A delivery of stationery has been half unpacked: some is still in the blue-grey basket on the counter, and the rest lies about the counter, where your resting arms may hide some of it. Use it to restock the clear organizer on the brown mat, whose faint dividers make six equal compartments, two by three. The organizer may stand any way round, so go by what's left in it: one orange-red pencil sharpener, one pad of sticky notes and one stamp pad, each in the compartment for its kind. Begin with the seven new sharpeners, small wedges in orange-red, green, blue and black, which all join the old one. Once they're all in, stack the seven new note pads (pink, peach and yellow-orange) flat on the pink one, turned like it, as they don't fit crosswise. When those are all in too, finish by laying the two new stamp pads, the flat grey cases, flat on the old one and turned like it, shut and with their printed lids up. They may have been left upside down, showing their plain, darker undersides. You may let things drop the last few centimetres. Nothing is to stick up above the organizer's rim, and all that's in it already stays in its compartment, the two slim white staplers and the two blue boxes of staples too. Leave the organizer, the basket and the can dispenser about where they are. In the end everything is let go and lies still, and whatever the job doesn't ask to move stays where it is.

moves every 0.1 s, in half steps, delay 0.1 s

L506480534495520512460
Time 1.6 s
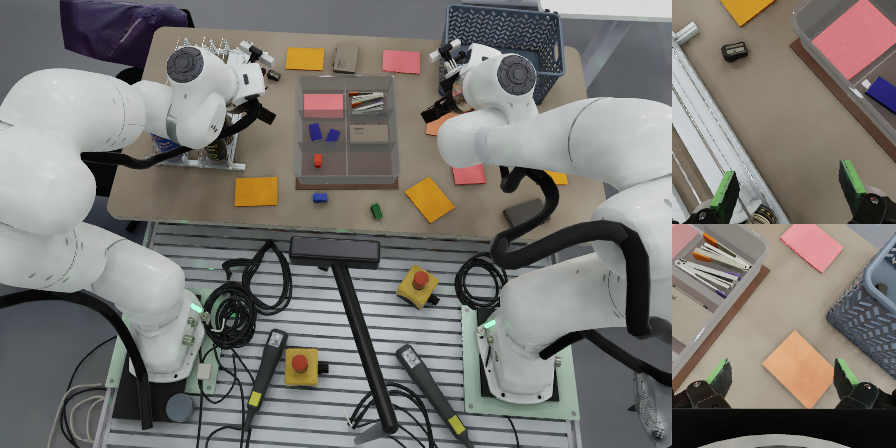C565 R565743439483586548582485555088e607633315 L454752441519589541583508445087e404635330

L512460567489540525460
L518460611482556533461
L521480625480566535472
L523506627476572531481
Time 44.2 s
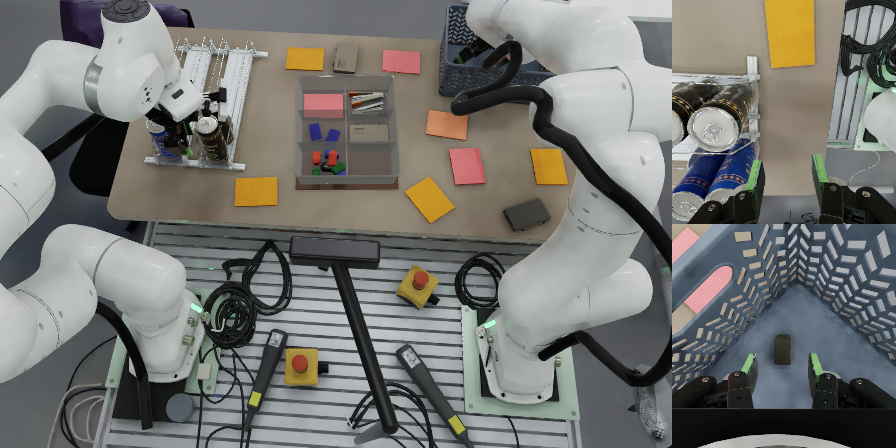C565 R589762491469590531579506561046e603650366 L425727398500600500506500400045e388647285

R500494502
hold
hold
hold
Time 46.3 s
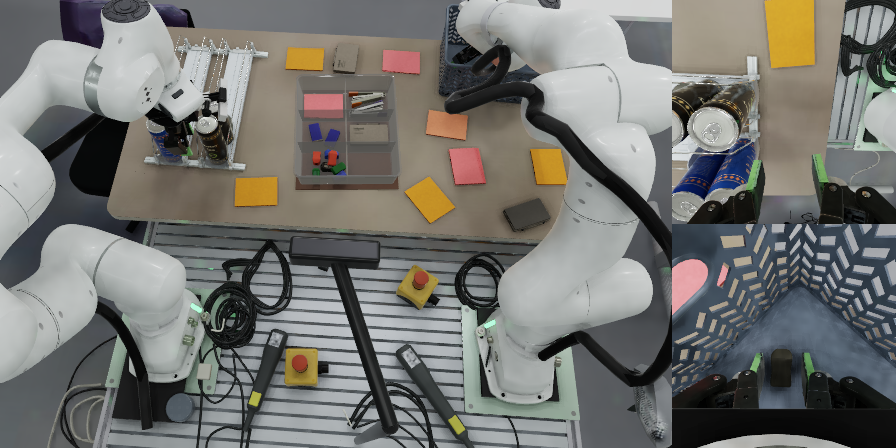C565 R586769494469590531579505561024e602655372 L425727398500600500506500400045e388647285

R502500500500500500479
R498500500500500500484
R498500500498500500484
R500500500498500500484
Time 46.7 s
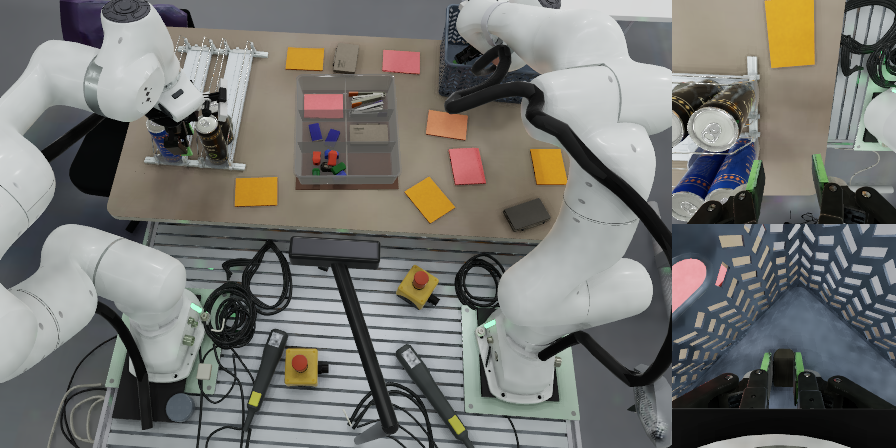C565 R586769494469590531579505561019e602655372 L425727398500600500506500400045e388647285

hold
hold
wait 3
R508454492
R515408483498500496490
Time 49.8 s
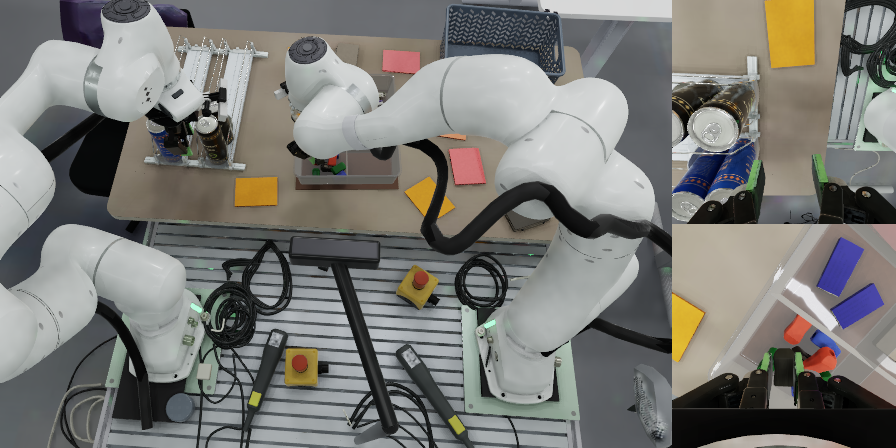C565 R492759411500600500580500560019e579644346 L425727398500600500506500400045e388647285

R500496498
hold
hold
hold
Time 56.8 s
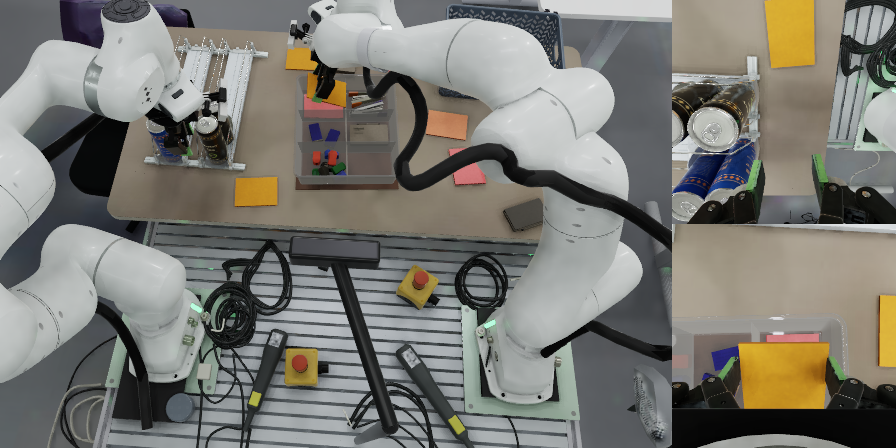C565 R488753457463593499499501600075e578654362 L425727398500600500506500400045e388647285

R498528500
R498506500
hold
hold
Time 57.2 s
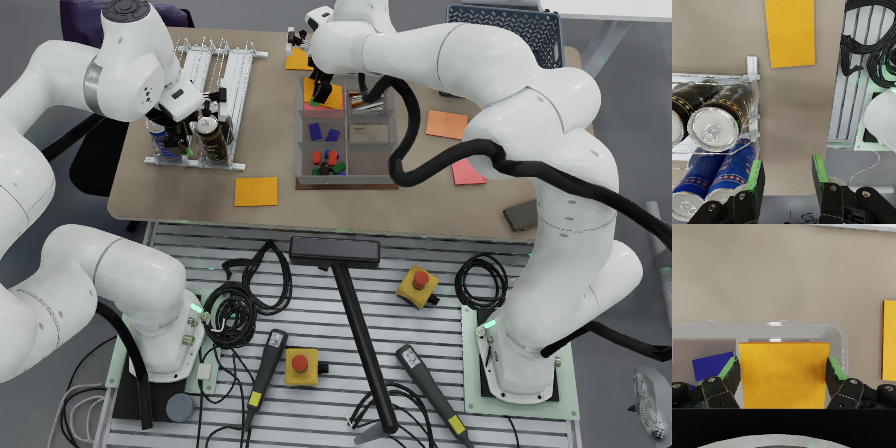C565 R487756457463593499498500600075e576657365 L425727398500600500506500400045e388647285

hold
hold
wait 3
R498500500500500500514
R500500500500500500513
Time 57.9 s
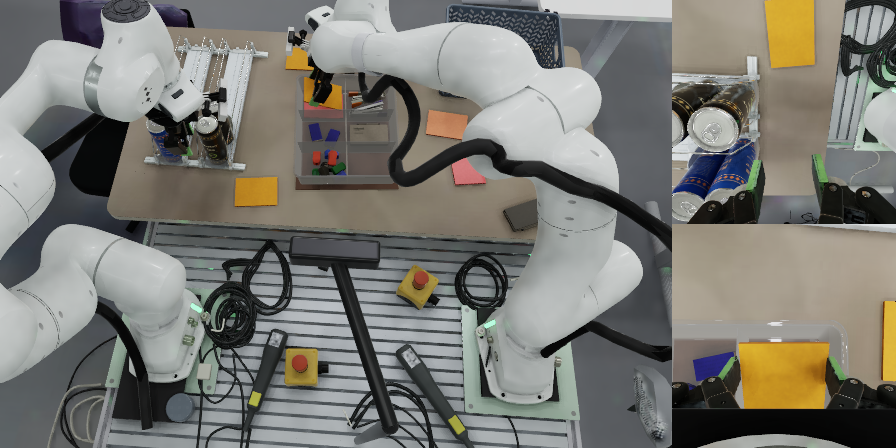C565 R487756457463593499498500600075e577656364 L425727398500600500506500400045e388647285

R538476496500502496513
R578452492500504494505
R627454481499506488500
R643480474497506484500
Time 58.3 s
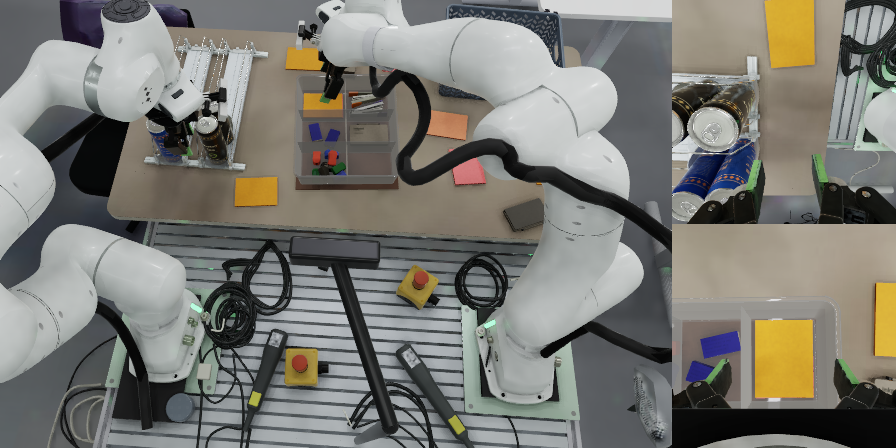C565 R501749456466594499500501600088e582651360 L425727398500600500506500400045e388647285

R647512474497508480500
R643512476499508482500
R643508474501508482500
R645510472499508482500
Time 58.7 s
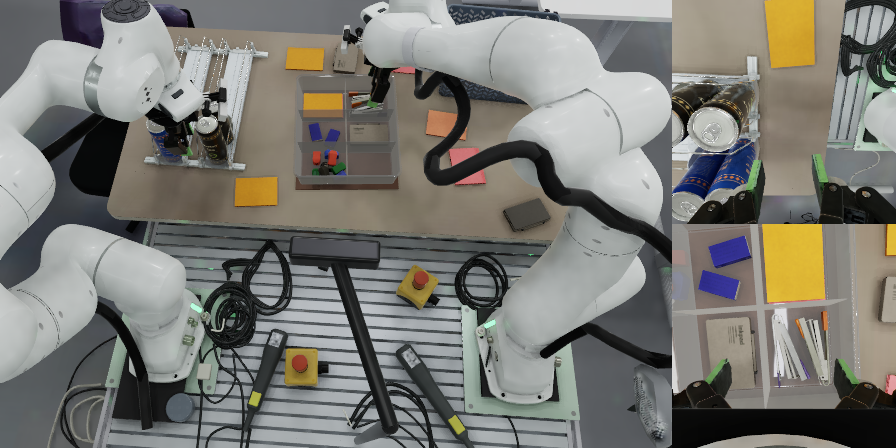C565 R531751451479598499506502600088e591643351 L425727398500600500506500400045e388647285

R643520476499508480500
R641528476499510480500
R623550477501510480500
R607568480503508480500
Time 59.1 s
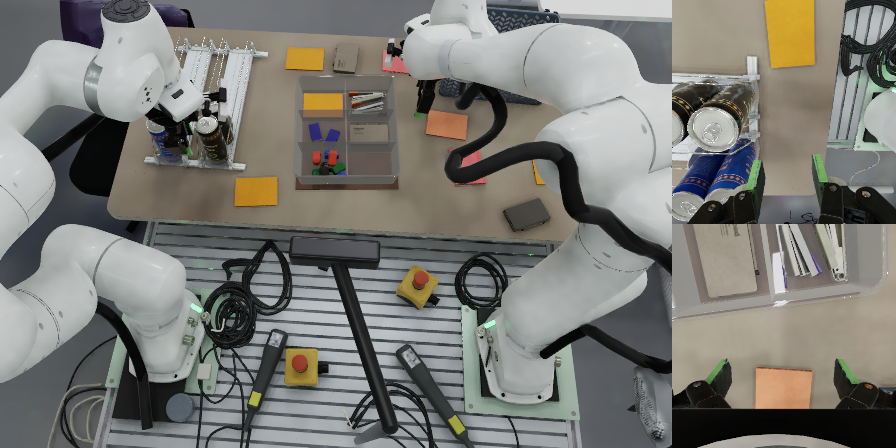C565 R560756446492600499513502599088e596639346 L425727398500600500506500400045e388647285

R559578489503506486500
R524570497501506490500
R500536502
R500510502
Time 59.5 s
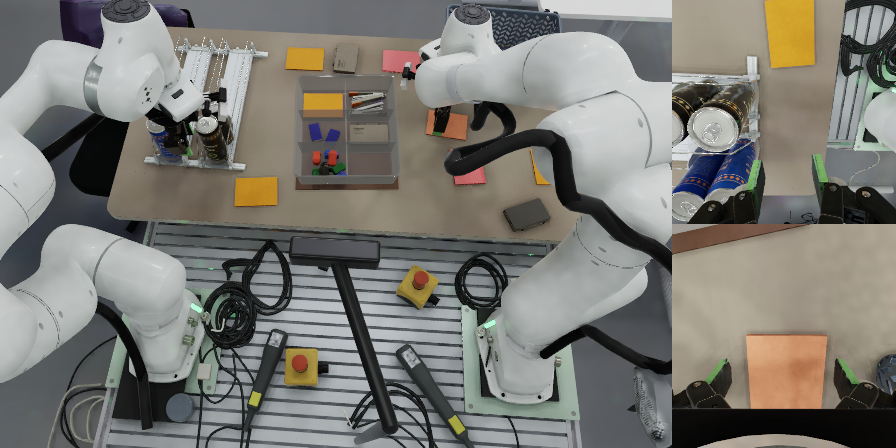C565 R568771445500600499517501599088e597640348 L425727398500600500506500400045e388647285

R502492502
R504496496
hold
hold
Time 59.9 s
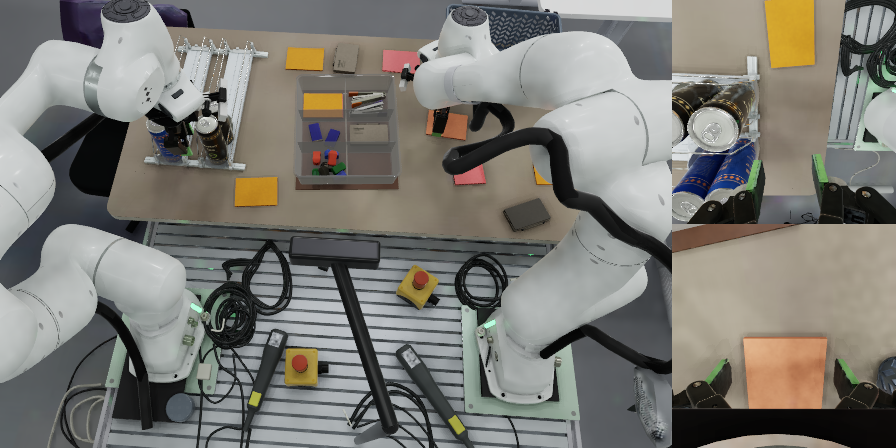C565 R568770445500600499517501599088e596641349 L425727398500600500506500400045e388647285

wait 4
R500512502
R500522502
R498524502
R498514502
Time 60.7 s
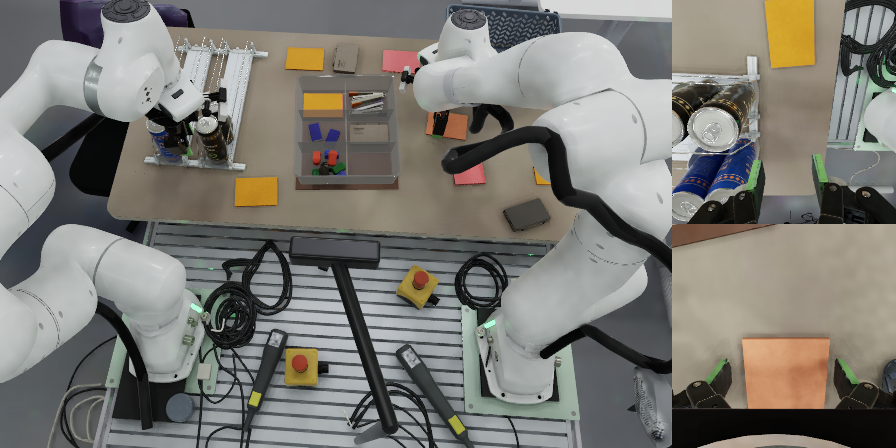C565 R568772445500600500517500599088e596641349 L425727398500600500506500400045e388647285

hold
hold
hold
hold
R498500502500500500477
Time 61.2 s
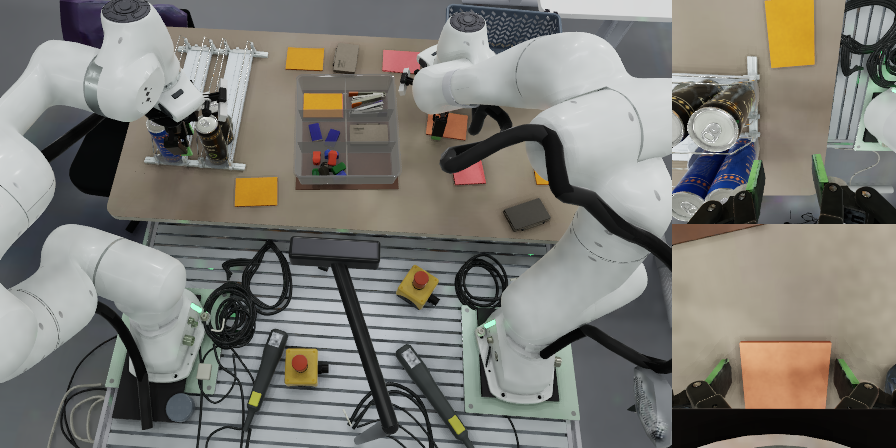C565 R568773445500600500517500599088e596642350 L425727398500600500506500400045e388647285

R498500502500500500477
R500502500500500500479
R500502500500500500489
R500502498500500500490
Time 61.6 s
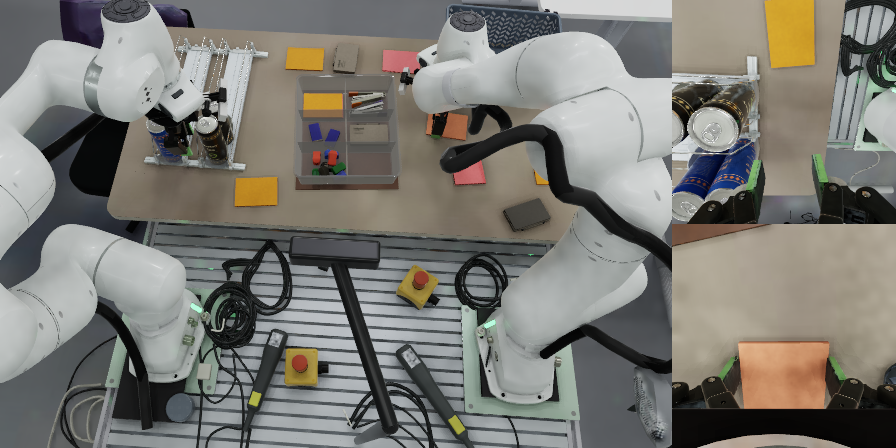C565 R568773445500600500517500599075e596641349 L425727398500600500506500400045e388647285

R500502498500500500490
R492460500500496504490
R484416501500494506490
R446388507499494510490
R414396511499492512490
R379436519499492512490
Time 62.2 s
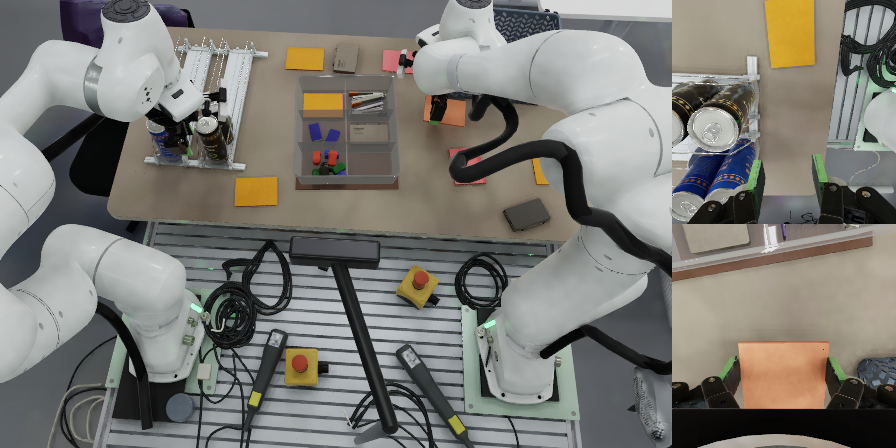C565 R561757446495600500513500599075e597639344 L425727398500600500506500400045e388647285

R373454523499494510490
R369464523499494510490
R367468525501492510490
R369472523501494510490
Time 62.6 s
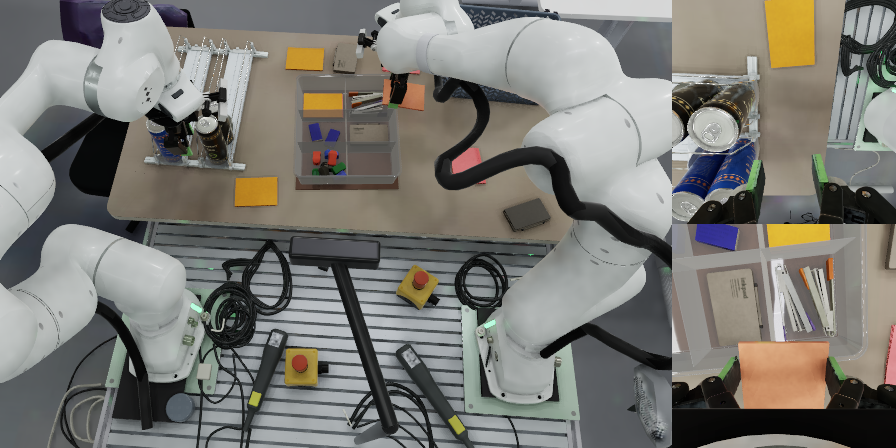C565 R534748450487599500508501600075e592642349 L425727398500600500506500400045e388647285

R367474523501494510490
R365486524501492510490
R365496524501492510490
R383528521501494510490
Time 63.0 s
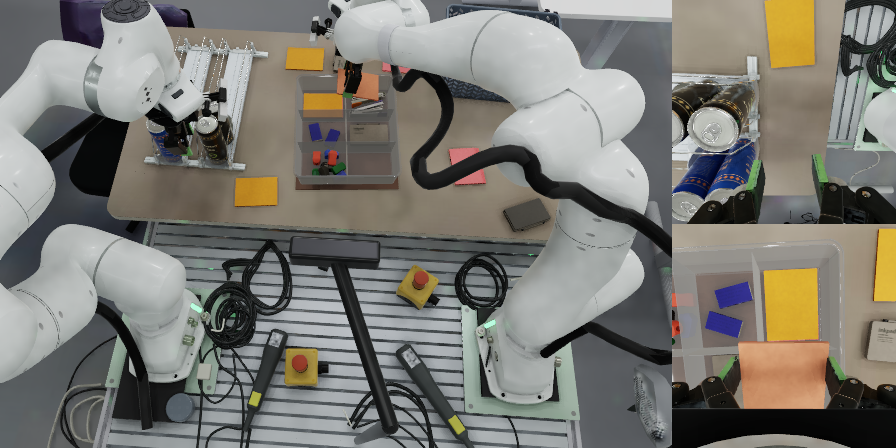C565 R502745454478598500501501600075e582650358 L425727398500600500506500400045e388647285

R399550518501494510490
R441558511500496508490
R466550506502496506490
R494520504
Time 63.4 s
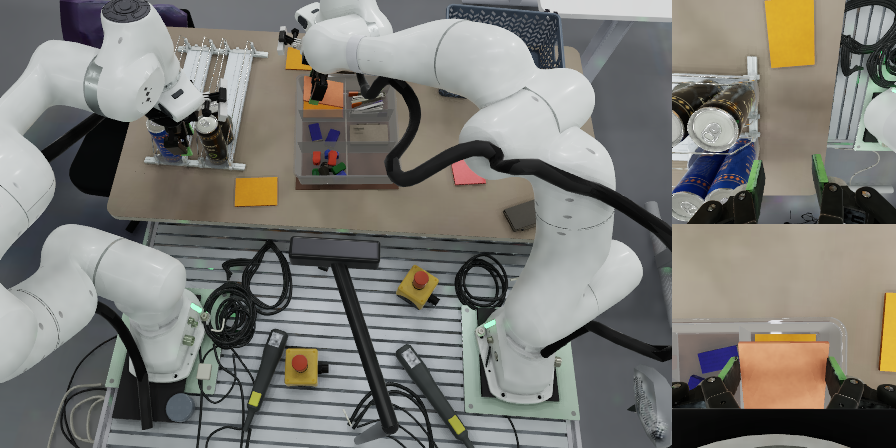C565 R488757457473596499498501600075e575659366 L425727398500600500506500400045e388647285

hold
R500492500
R500492500
R500494500
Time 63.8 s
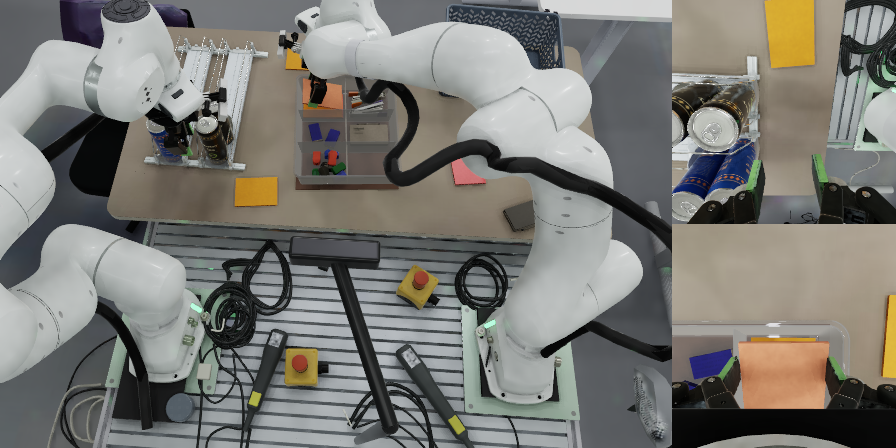C565 R487758457473596500498500600075e575659366 L425727398500600500506500400045e388647285

R502496500
hold
hold
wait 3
R500500500500500500514
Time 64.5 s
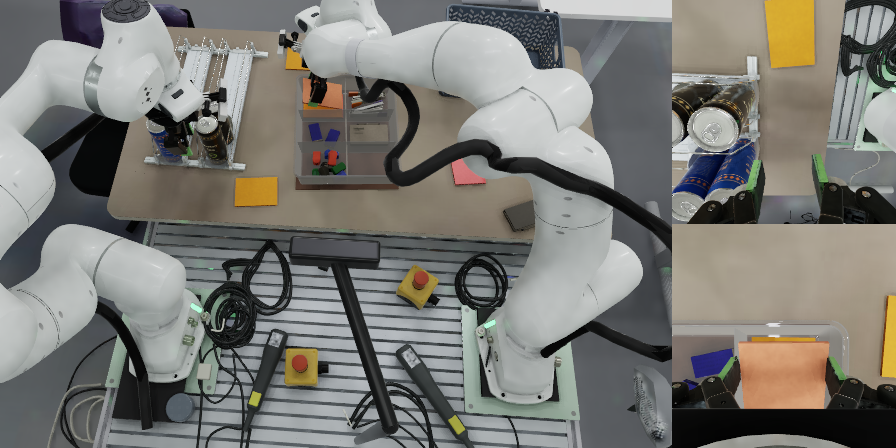C565 R487757457473596500498500600075e575659366 L425727398500600500506500400045e388647285

R500500500500500500513
R531472516500502498513
R560444533500502494505
R599444557497502490500
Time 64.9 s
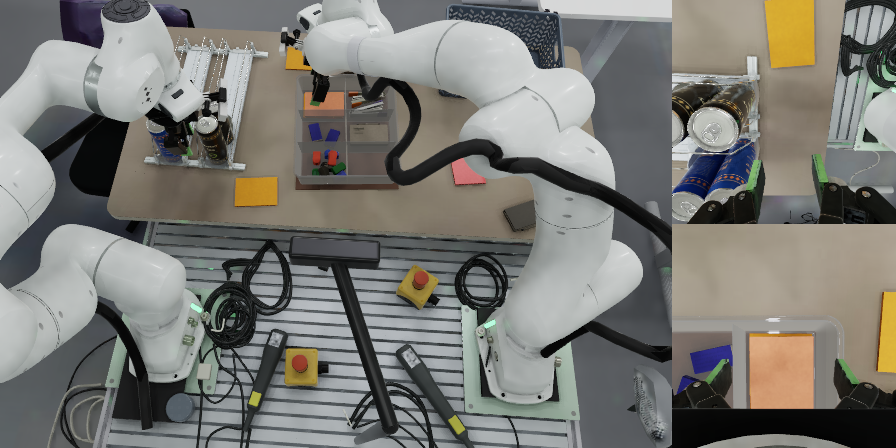C565 R493752460474597500499500600088e577658366 L425727398500600500506500400045e388647285

R608468568497504488500
R613498580499504486500
R611498580499504486500
R609496578499504484500
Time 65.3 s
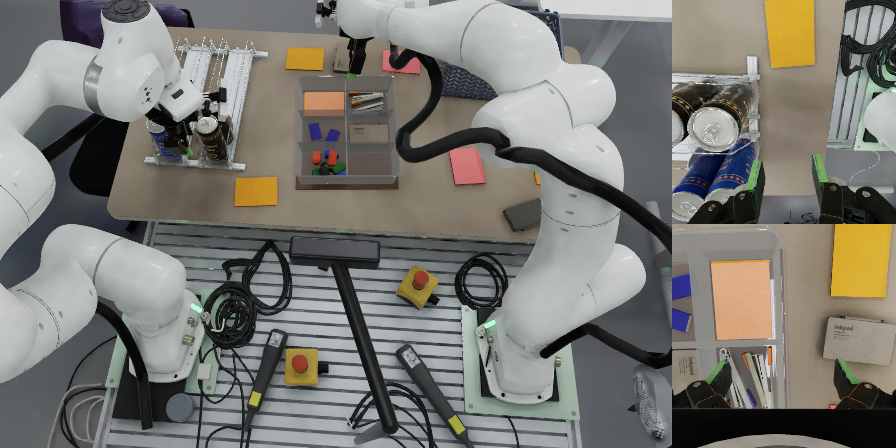C565 R517747475483598499502501600088e582659370 L425727398500600500506500400045e388647285

R613500580499504484500
R609522578499506484500
R604540576501506486500
R577574560501504486500
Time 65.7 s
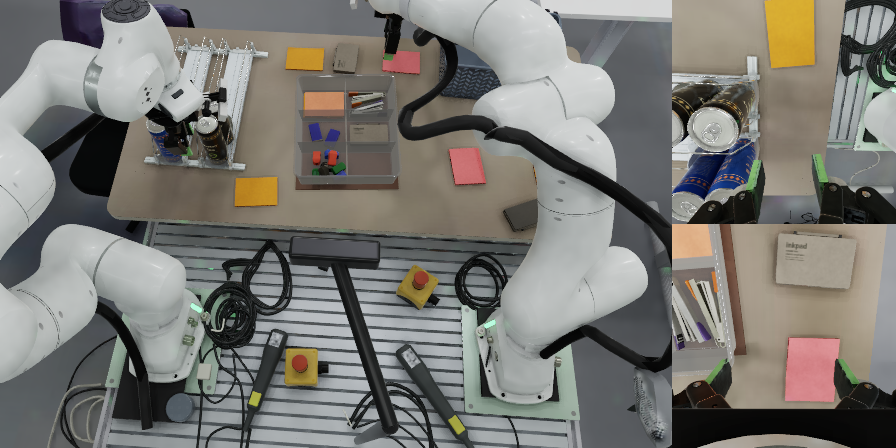C565 R540751490493600499506501600088e585667378 L425727398500600500506500400045e388647285

R554594543501504488500
R519588521501502490500
R507570512502502494500
R498528502
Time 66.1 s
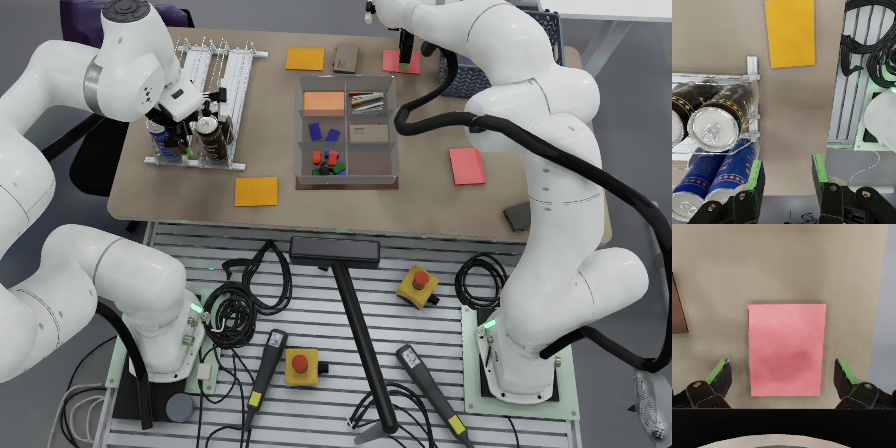C565 R547769495499600499508501600088e585675384 L425727398500600500506500400045e388647285

R500508504
R502496502
hold
hold
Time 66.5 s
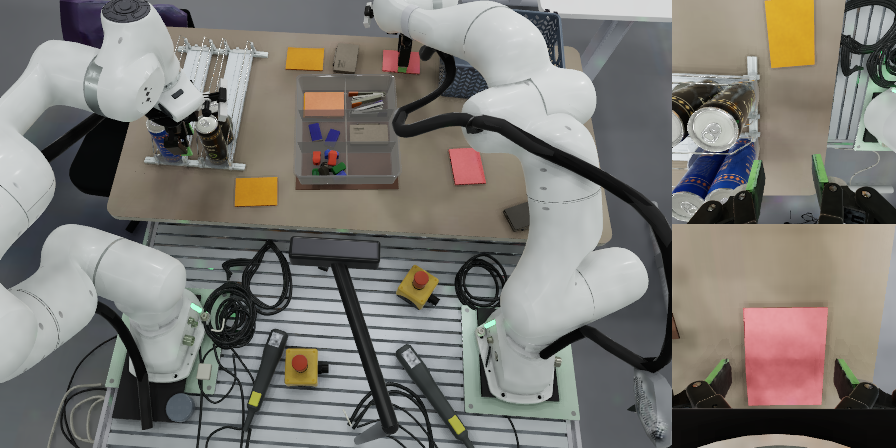C565 R547769496499600500508500600088e584676384 L425727398500600500506500400045e388647285

hold
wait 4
R500510502
R500518502
R500520504
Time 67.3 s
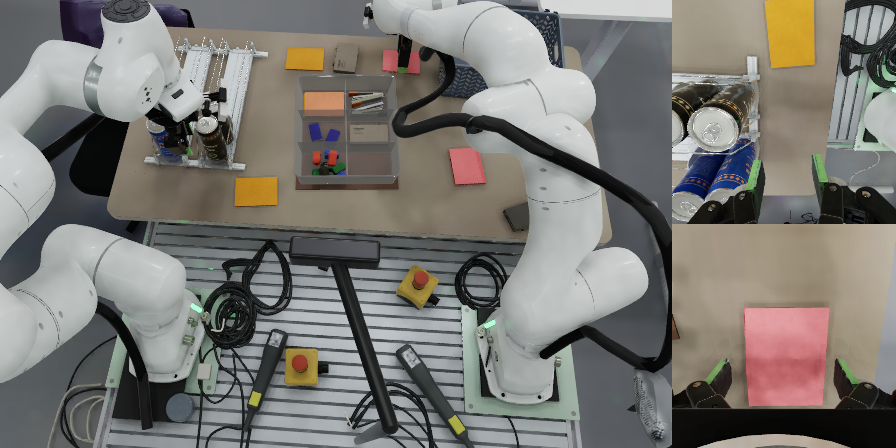C565 R547771496500600499508501600088e584676384 L425727398500600500506500400045e388647285

R500514502
R500506502
R500506500
R500504502
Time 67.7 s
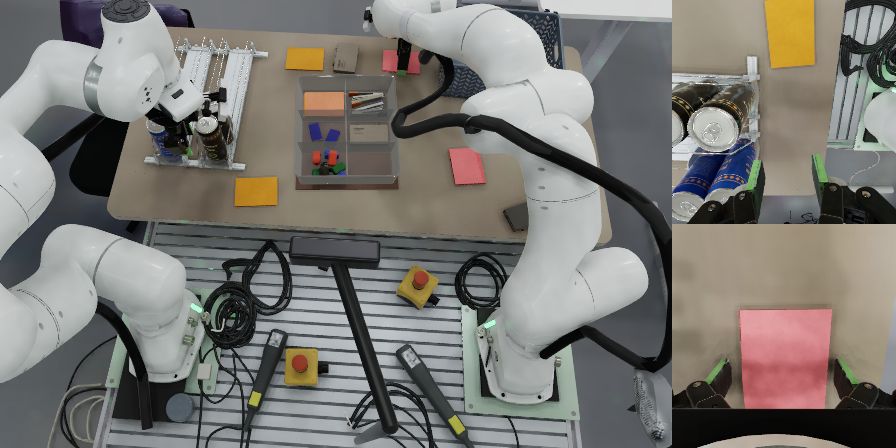C565 R547773496500600500508500600088e584677385 L425727398500600500506500400045e388647285

hold
hold
hold
R500500500500500500477
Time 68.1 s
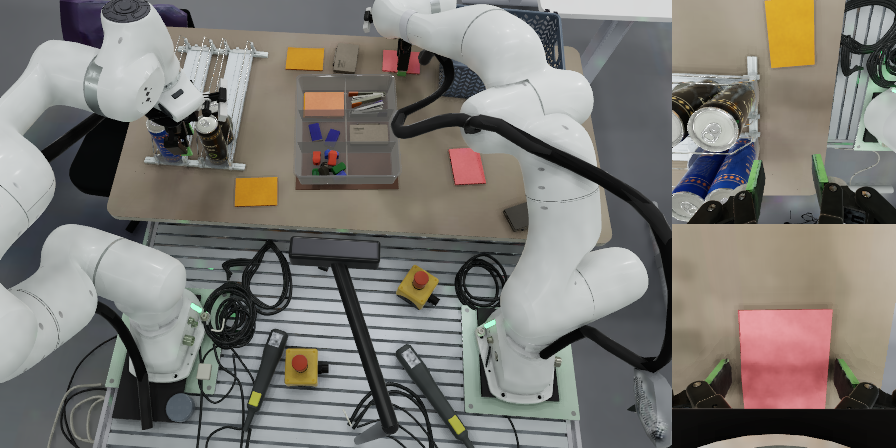C565 R548773496500600500508500600088e584677385 L425727398500600500506500400045e388647285

R500500500500500500477
R500500500500500500479
R500502498500500500489
R500502500500500500490
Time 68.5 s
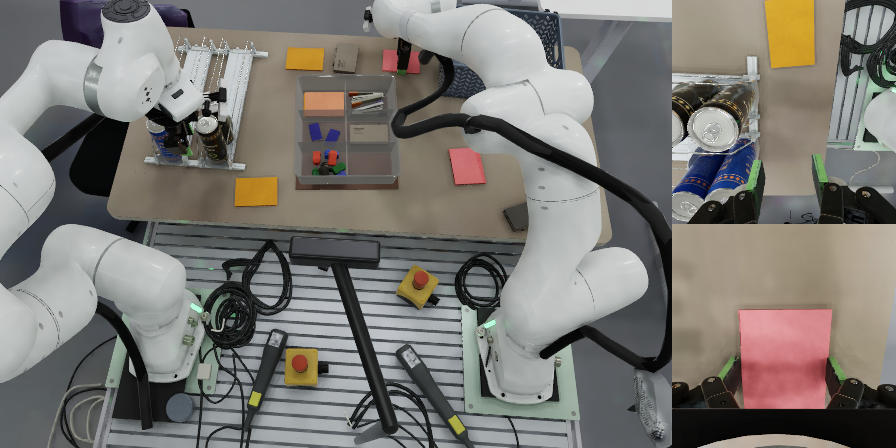C565 R548773496500600500508500600075e584677385 L425727398500600500506500400045e388647285

R500502500500500500490
R496460498500498500490
R494416496
R469380476500496500490
R448380457
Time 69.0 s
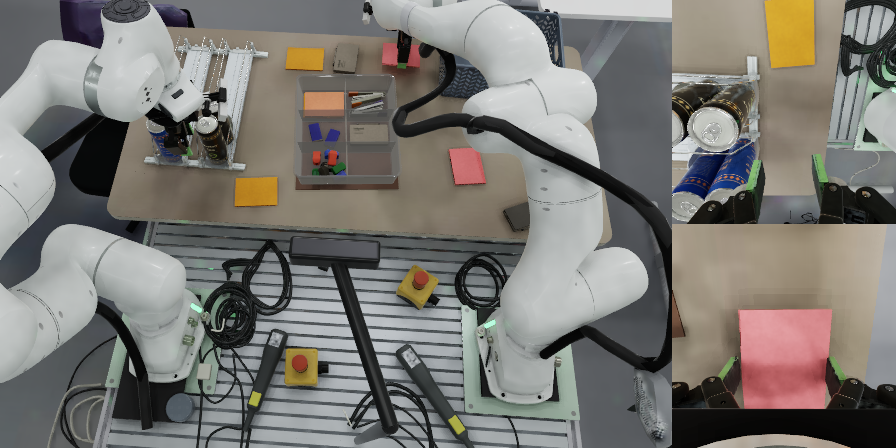C565 R546763495500600500507500600075e584674383 L425727398500600500506500400045e388647285

R414428435500496498490
R402460425500494498490
R395490420500494500490
R396498424500496500490
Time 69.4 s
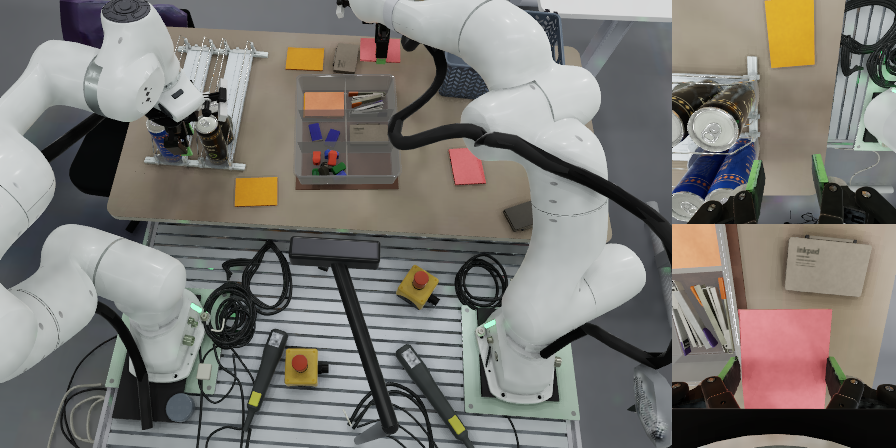C565 R525749480500600499502501600075e579665374 L425727398500600500506500400045e388647285

R400508423500496500490
R396510424502496500490
R404516427502496500490
R412518433502496500490
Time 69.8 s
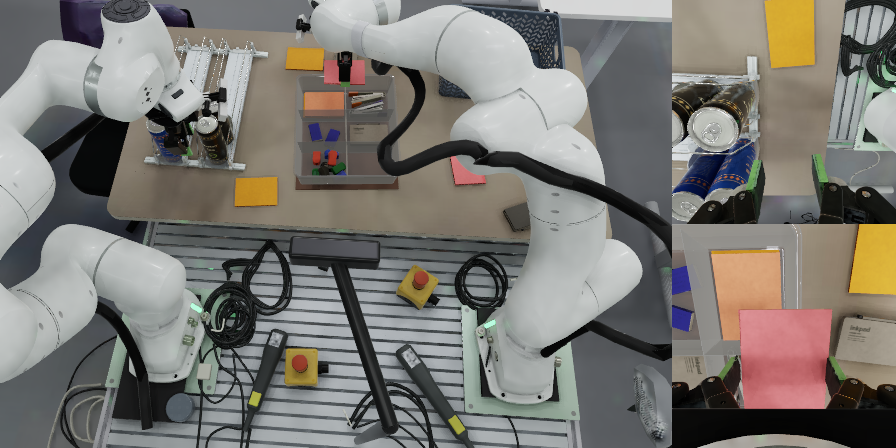C565 R503752463500600499499501600075e573663369 L425727398500600500506500400045e388647285

R442528459
R465534478
R492522496
hold
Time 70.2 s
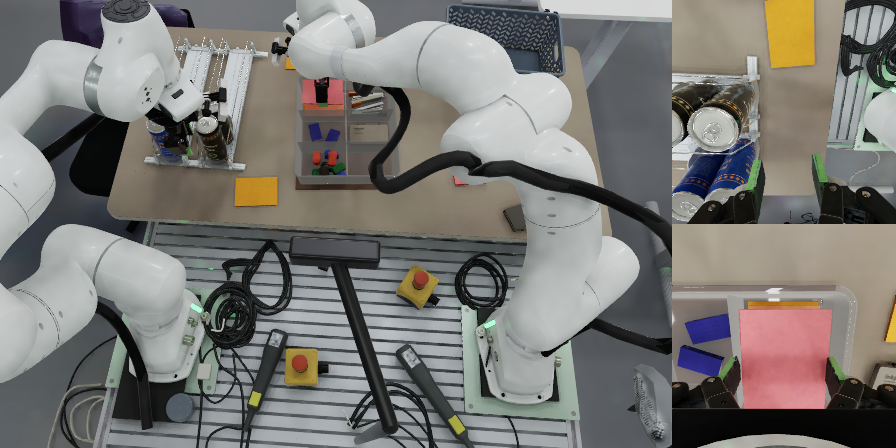C565 R494759457500600500498500600075e569664367 L425727398500600500506500400045e388647285

R500488502
R500490500
R500494500
R500496500
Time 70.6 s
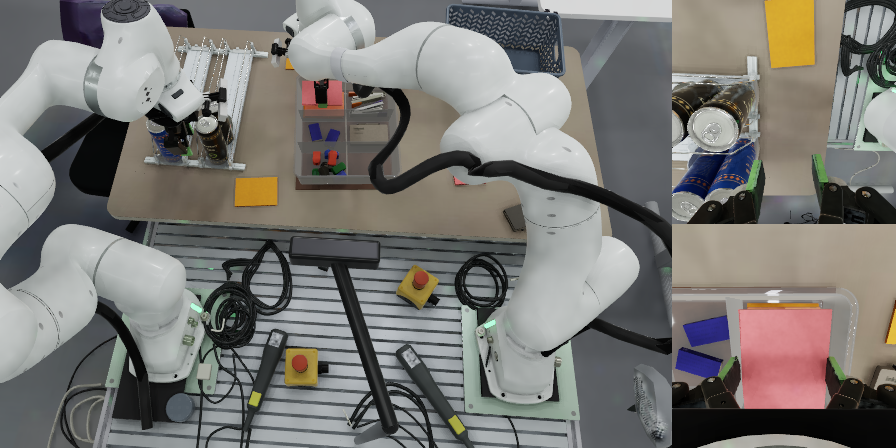C565 R494758457500600500498500600075e569664367 L425727398500600500506500400045e388647285

hold
hold
hold
R500498500500500500514
R500500500500500500509
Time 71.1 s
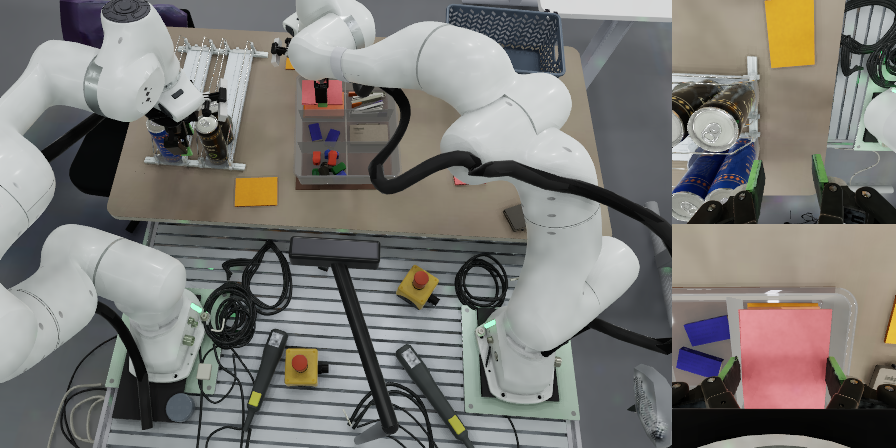C565 R494758457500600500498500600075e570663366 L425727398500600500506500400045e388647285

R527474486500510500509
R555448475500522500500
R598450453500536500500
R615478440500544502500
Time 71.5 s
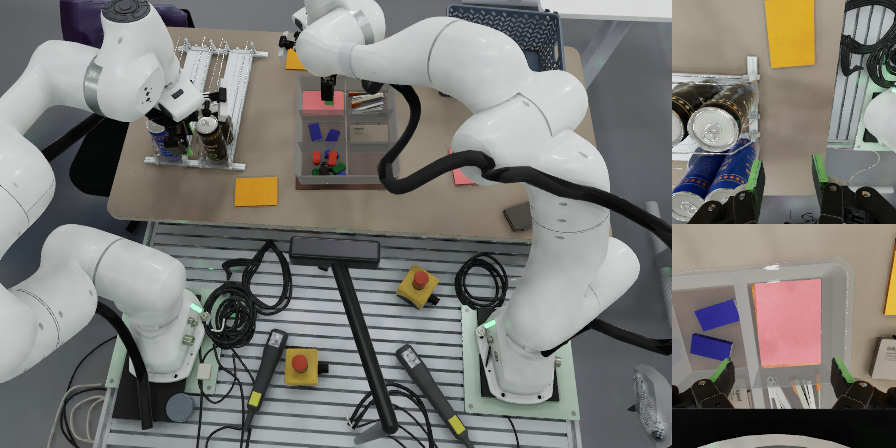C565 R505749452501600500514500599084e576655360 L425727398500600500506500400045e388647285

R623512437500546502500
R619512439502546502500
R617506439500548502500
R617506439502548502500
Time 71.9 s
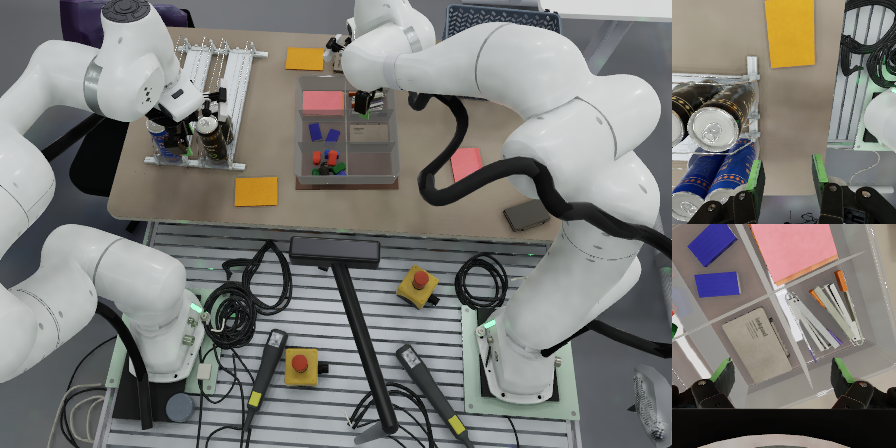C565 R527751442501600499543500590084e587643348 L425727398500600500506500400045e388647285

R619508439502546502500
R619508439502546500500
R619510439500548500500
R619508443502548500500
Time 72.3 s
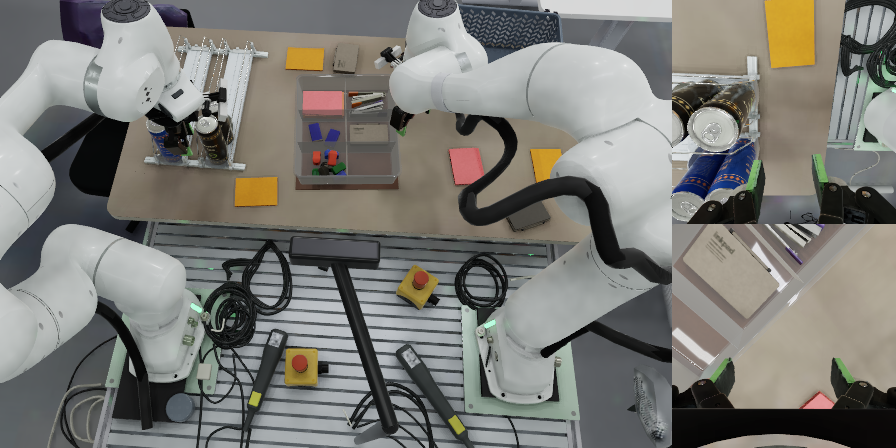C565 R555752428501600499575500566084e601635331 L425727398500600500506500400045e388647285

R619518443502550502500
R617526441502554500500
R599552450502556500500
R582568461502556500500
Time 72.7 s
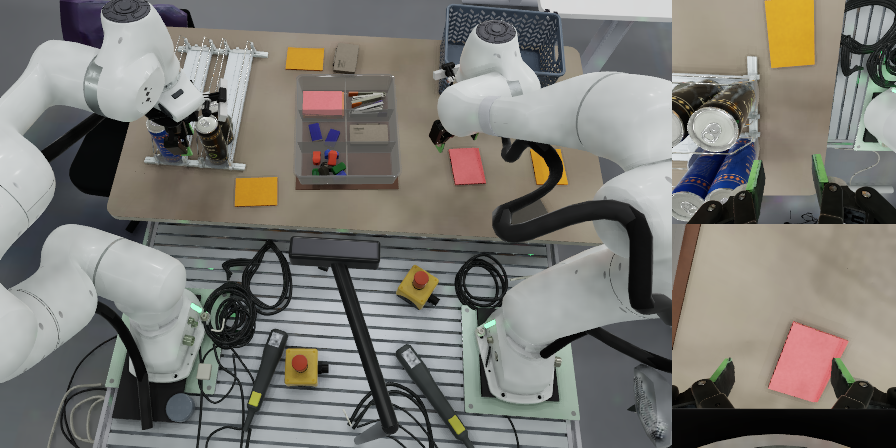C565 R576756417500600499593500536084e608633321 L425727398500600500506500400045e388647285

R543574480502544500500
R518564495502530500500
R494534504500514500500
R498512502
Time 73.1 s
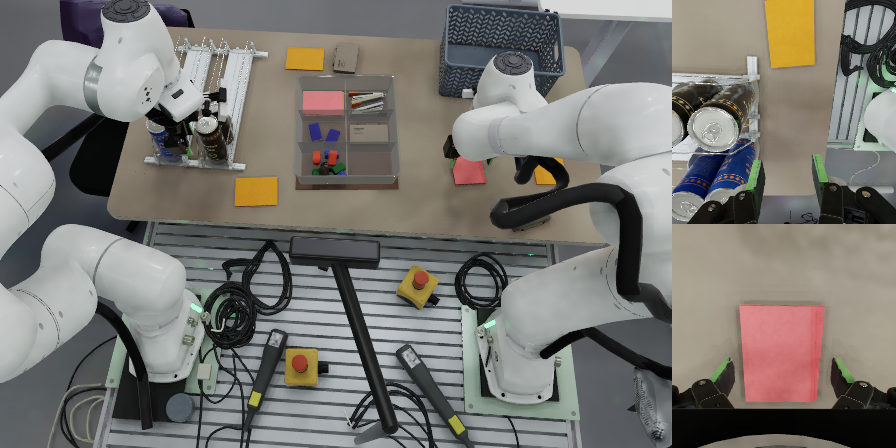C565 R585769413501600500600499508084e608633322 L425727398500600500506500400045e388647285

R500494502
hold
hold
hold
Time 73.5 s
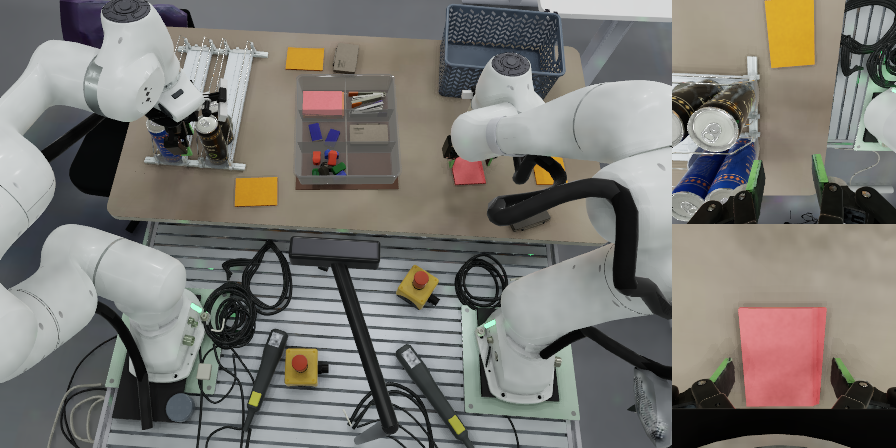C565 R585769413501600499600499508084e608633323 L425727398500600500506500400045e388647285

hold
hold
R500514500
R500526500
R498524500
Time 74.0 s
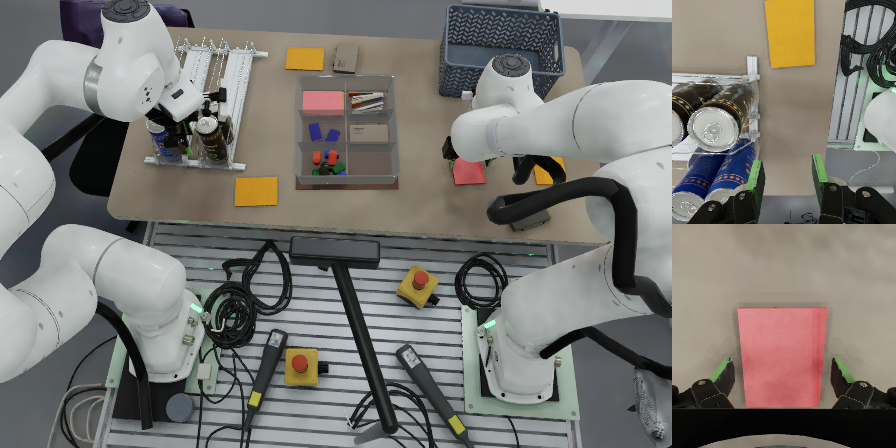C565 R585772413500600499600500508084e607633324 L425727398500600500506500400045e388647285

R498512502
hold
hold
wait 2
R498498500502500500481
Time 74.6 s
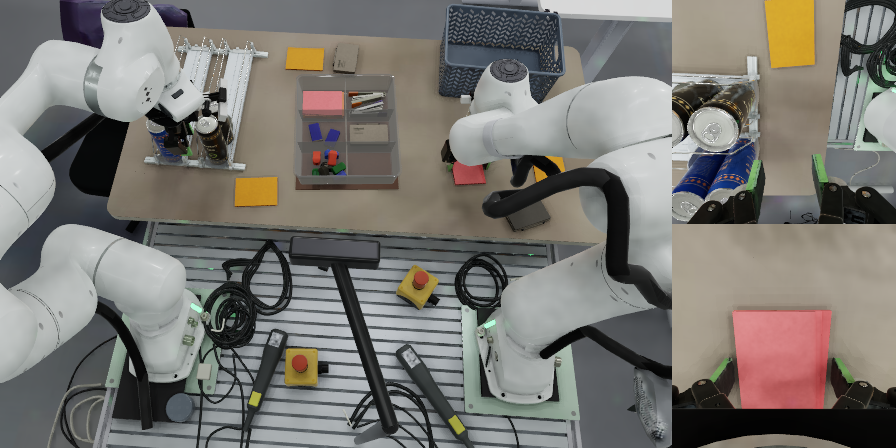C565 R585773413500600499600500508084e606634326 L425727398500600500506500400045e388647285

R500498500502500500481
R500498498500500500483
R502502498500500500489
R502500500500500500489
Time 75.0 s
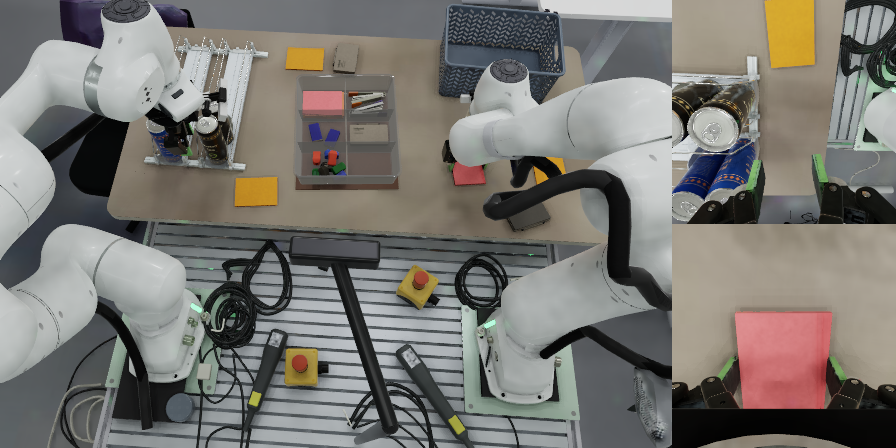C565 R584773413500600500600500508075e607633324 L425727398500600500506500400045e388647285

R502500500500500500489
R494458504500484500490
R486414507500466500490
R443390527500452500490
R410408541498446500490
R379452559498450500490
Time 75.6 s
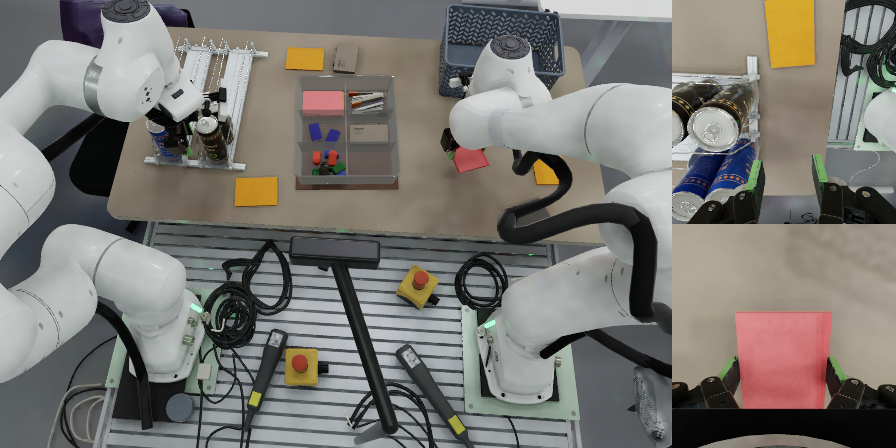C565 R574755418500600501592499540075e608633320 L425727398500600500506500400045e388647285

R377470563498454500490
R377480563498456500490
R371482561498460500490
R371486565498460502490
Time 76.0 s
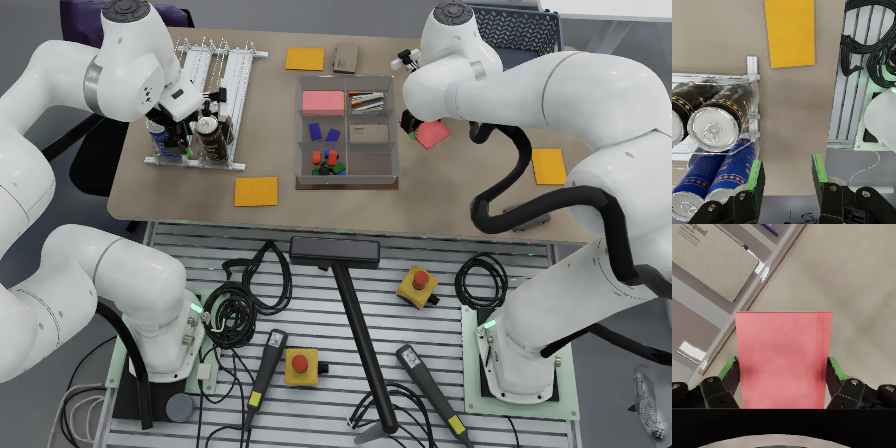C565 R549751430501600500574499567075e598636334 L425727398500600500506500400045e388647285

R373486565500458502490
R373484563498460500490
R371484563498460500490
R371490565498456500490
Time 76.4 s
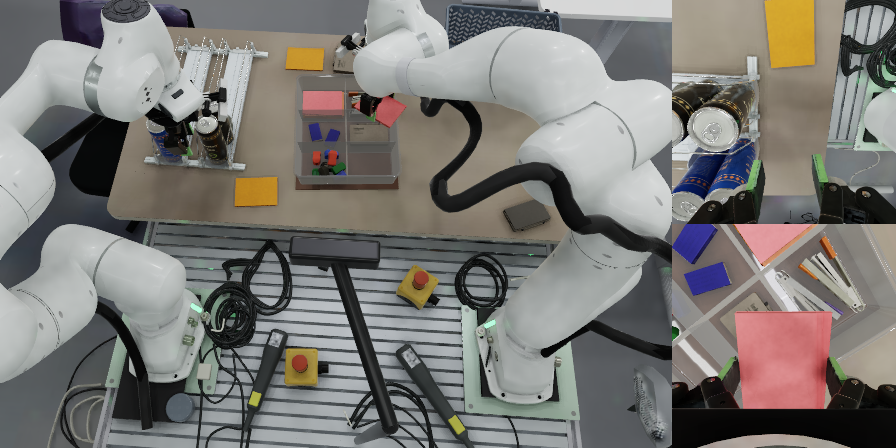C565 R522749443500600500550500586075e586644349 L425727398500600500506500400045e388647285

R373494565500454500490
R383510559500448498490
R391524554500444500490
R434542536500452500490
